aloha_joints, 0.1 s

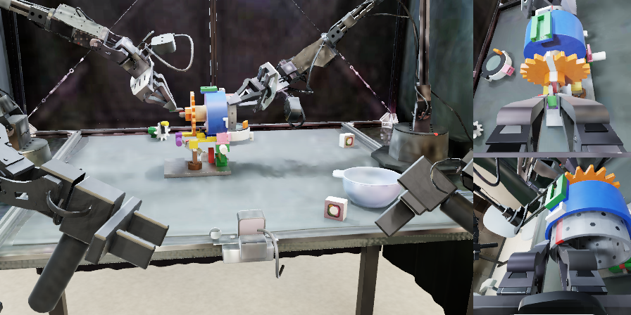R joints -26 6 37 -80 -53 -81, 39 -17 171, -46 83 -32, 68 10 -72, 3. L joints 1 -26 49 30 26 -15, 60 129 165, 24 -67 -70, -95 -2 -31, 7. Camera -1022 106 369, 95 -11 -30, -12 -99 0
[0.023, -0.448, 0.851, 0.519, 0.452, -0.263, 0.11, -0.458, 0.104, 0.650, -1.388, -0.917, -1.415, 0.06]

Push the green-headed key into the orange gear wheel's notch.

[0.011, -0.451, 0.868, 0.537, 0.455, -0.293, 0.00, -0.458, 0.104, 0.650, -1.388, -0.917, -1.415, 0.00]
